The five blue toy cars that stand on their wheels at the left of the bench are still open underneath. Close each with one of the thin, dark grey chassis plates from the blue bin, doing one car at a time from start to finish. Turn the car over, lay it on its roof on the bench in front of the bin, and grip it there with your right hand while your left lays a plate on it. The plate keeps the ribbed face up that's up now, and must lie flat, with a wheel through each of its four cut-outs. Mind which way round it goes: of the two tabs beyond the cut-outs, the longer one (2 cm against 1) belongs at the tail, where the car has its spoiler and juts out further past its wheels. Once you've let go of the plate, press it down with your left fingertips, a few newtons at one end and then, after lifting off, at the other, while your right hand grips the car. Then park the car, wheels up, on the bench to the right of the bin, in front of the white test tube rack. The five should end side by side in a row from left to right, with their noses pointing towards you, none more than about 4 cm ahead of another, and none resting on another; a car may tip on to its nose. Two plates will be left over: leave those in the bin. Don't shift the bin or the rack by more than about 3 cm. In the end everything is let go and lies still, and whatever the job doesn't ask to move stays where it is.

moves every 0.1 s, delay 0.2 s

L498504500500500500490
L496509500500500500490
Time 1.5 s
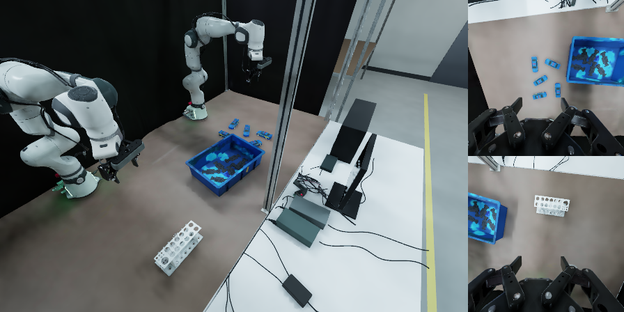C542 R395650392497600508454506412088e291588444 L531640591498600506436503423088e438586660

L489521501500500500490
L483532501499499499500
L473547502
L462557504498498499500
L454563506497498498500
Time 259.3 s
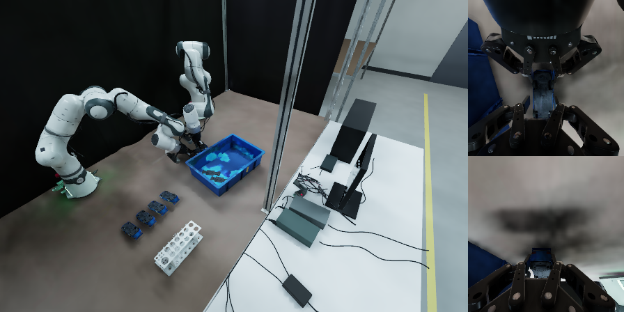C542 R428751540553572546434500575050e330621488 L437745546507599509433498574058e431598626

L509479515493500508460
L512482522489501512460
L514486529487501514460
L512488530488501512474
L509489528490501510482
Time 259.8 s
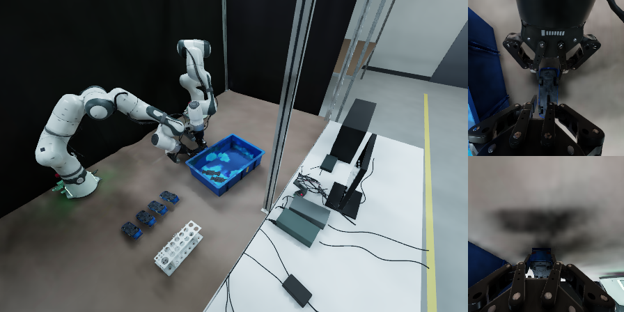C542 R428751540553572546434500575050e330621488 L441742545500600501433499574022e433596630

L502492521494501506493
L496494515497501504500
L493495510
L492495507
L493495506
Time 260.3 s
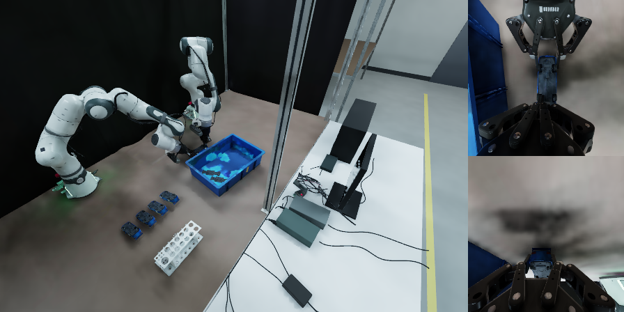C542 R428751540553572546434500575050e330621488 L446742551491599492434500575000e437593636

L494495506
L494495506
L494495506
L494495506
L495495506
L498494506
L500494505
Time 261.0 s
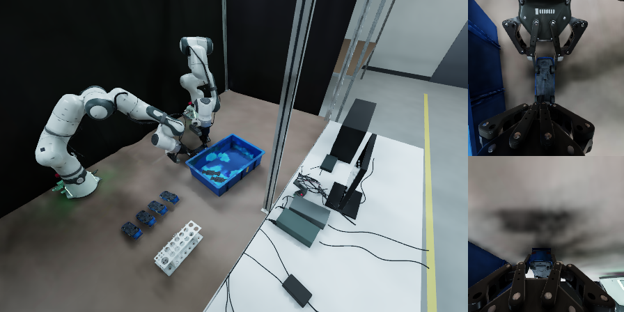C542 R428751540553572546434500575050e330621488 L444742551489599492434499575000e436593636

L501494503
L500496501
hold
hold
L499502500
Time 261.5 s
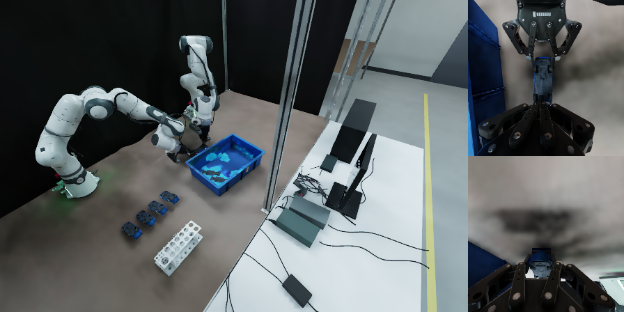C542 R428751540553572546434500575050e330621488 L444741553489599491434500575000e435592638

L500502500
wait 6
L500501499
L500501498
L500501498
L500501498
L500501498
L500503498
L500504498
L500507498
L500510498
L500511498
L501511497
L502508495
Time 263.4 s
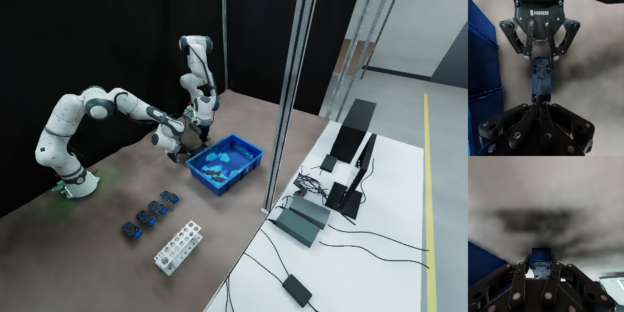C542 R428751540553572546434500575050e330621488 L444741553489599492434499575000e435592638

L503506494
L503505495
L503505495
L503504496
L502504496
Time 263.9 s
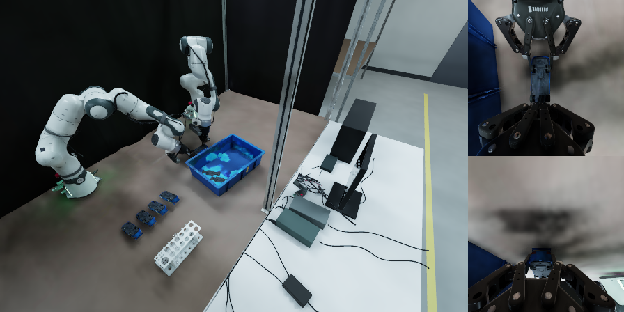C542 R428751540553572546434500575050e330621488 L443743553488599492434498575000e436593637

L502504498
L501503499
L500503499
R498500501 L500502500
R498501501
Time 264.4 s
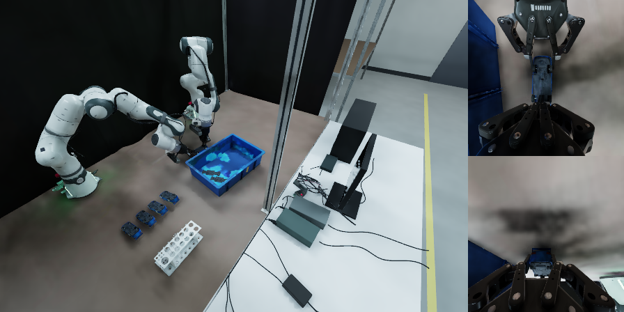C542 R428750540553572546435500576050e330621487 L444743553489599491433499575000e437593636

R498501501
R498502501
R498502501
R498502501
R498502501
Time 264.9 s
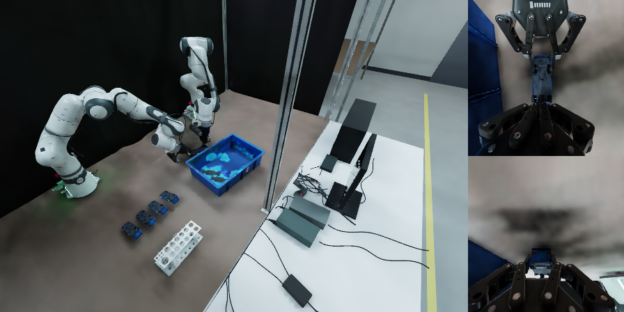C542 R428750540553572546435500576050e330621487 L444744552489599491434499575000e437593636

R498502501
R498502501
R498502501
R498502501
R498502500
R499502500
R499502499
R499502499
R499502499 L500493500
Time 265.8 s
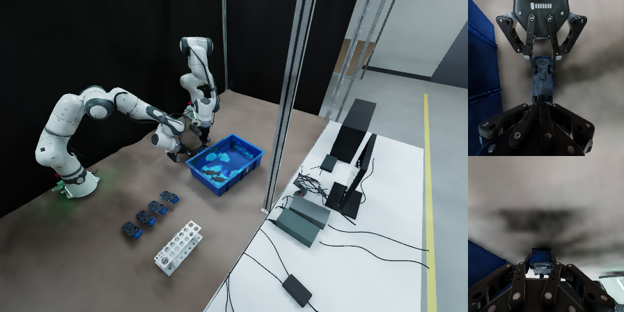C542 R428750540553571546434500575050e330621488 L444744552489599491434499575000e437593635

R499502499 L500486500
R499502499 L495480496498500501500
R499502498 L490473492497500502500
R500501497 L475475482494500506500
R501501496 L462477473492499510500
R501501496 L455481468490500513500
R501501496 L454486464488501513500
R501501496 L465495469490501511500
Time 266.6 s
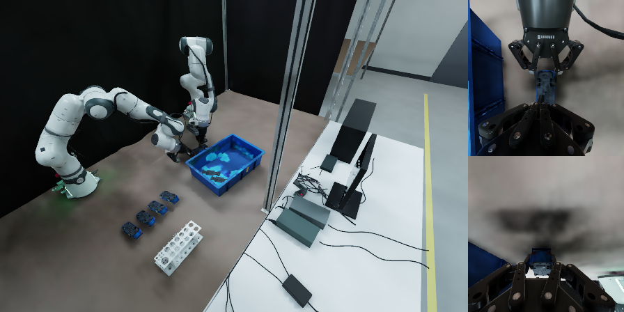C542 R427750541553571546434500575050e329621488 L436740545484598486433500574000e436593635

R501501496 L475504475492501509500
R501501496 L487512483495501507500
R501501496 L495517489496501505500
R501501497 L499512493497501504500
R501501497 L500506495497500503500
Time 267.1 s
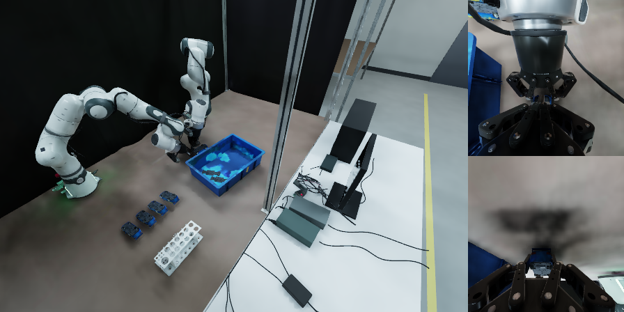C542 R427750541553571546434500575050e329621488 L425740537475594478433500575000e438596632

R501500498 L499499496497500503500
L499493496497501502500
L499491497498501502500
L499491498
L499492498
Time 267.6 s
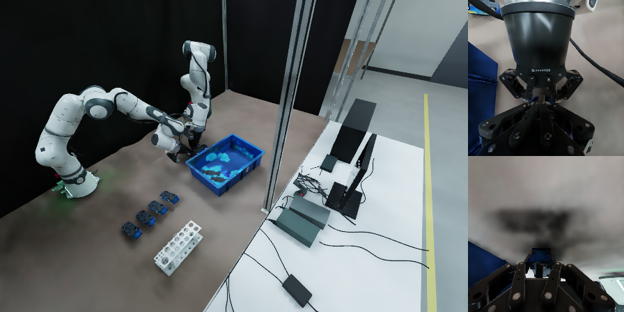C542 R428750540553572546434500575050e330621488 L425745536473594477433499575000e442599627

L499493500
L500494501
L501495502
L501496503
L500497503
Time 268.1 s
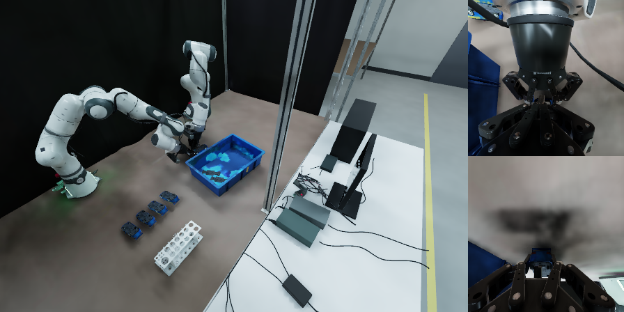C542 R428750540553572546434500575050e330621488 L424744535472593475434500575000e442599628

L500497502
L500497502
L500497502
L500498502
L500499502
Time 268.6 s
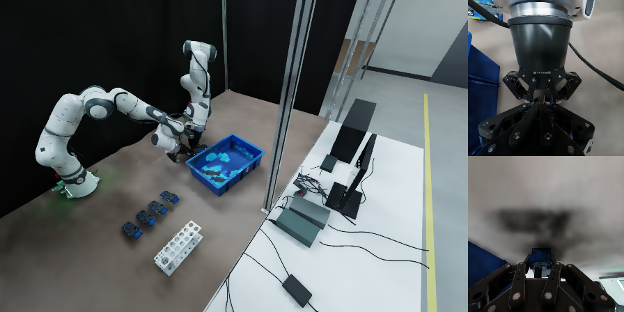C542 R428750540553572546434500575050e330621488 L424743535471593476434499575000e442599628

L500500502
L500501502
L500501502
L500501502
hold
hold
